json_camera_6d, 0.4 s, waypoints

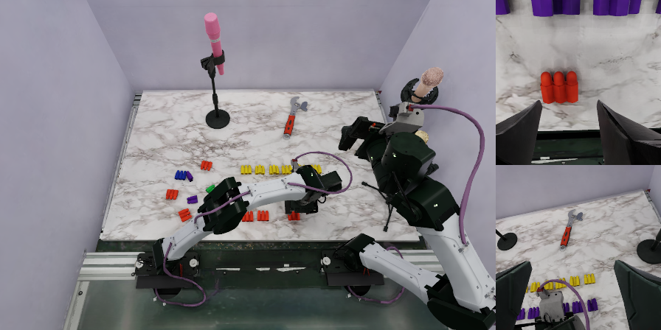R 288 -86 683, 3 -77 63, 98 14 13, 87. L 176 161 953, 1 25 97, 100 -3 0, 55. Camera 947, 0 -51 -86
{"right": {"position": [0.288, -0.086, 0.683], "rotation": [0.190, -0.617, -0.764, 0.981, 0.141, 0.130], "gripper": 0.087}, "left": {"position": [0.176, 0.161, 0.953], "rotation": [-0.025, -0.967, 0.255, 1.000, -0.027, -0.002], "gripper": 0.055}}

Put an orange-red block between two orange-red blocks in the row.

{"right": {"position": [0.289, -0.086, 0.683], "rotation": [0.191, -0.616, -0.764, 0.981, 0.142, 0.131], "gripper": 0.087}, "left": {"position": [0.016, 0.151, 0.926], "rotation": [0.370, -0.890, 0.267, 0.926, 0.333, -0.176], "gripper": 0.069}}
